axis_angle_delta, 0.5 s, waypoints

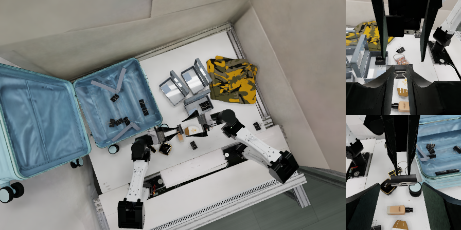R 249 -34 246, 7 100 -1, 99 -7 -8, 74. L 259 16 247, -3 -100 8, -100 4 9, 20. Camera 278 28 1061, 7 -3 -100, -36 -93 0

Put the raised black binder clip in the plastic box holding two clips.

right position: 0.8 0.9 -0.1; rotation: 0.56 -0.09 -0.82 1.3; gripper: 7.4
left position: 0.0 0.0 0.0; rotation: -0.07 -0.99 0.08 0.1; gripper: 0.5
